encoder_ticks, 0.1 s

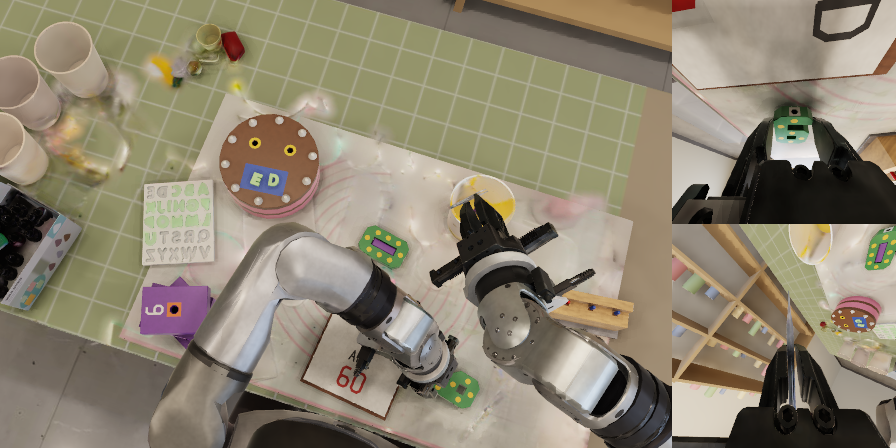R joints -111 -74 49 -23 -61 -73 31, 301 -63 278, 76 34 -56, -64 56 -53, 8. L joints -113 9 -107 -5 80 -36 0, 150 -109 16, -8 -37 -93, 97 -23 1, 40. Camera 78 9 924, 24 8 -97, 31 -95 0
786,1209,2605,1787,1359,1223,2400,8,763,2146,834,1992,2957,1641,2052,40

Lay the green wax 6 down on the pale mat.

786,1209,2605,1787,1359,1223,2400,0,765,2148,833,1986,2958,1642,2046,62
